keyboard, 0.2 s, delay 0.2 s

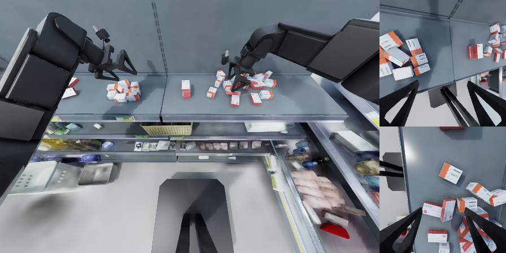R 198 324 427, -25 97 0, 0 1 100, 85. L -256 258 389, 38 87 32, 92 -36 -13, 99. Base. Camera 409, 0 86 51, 100 0 0

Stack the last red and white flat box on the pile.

R> d43 f4 s5 z2
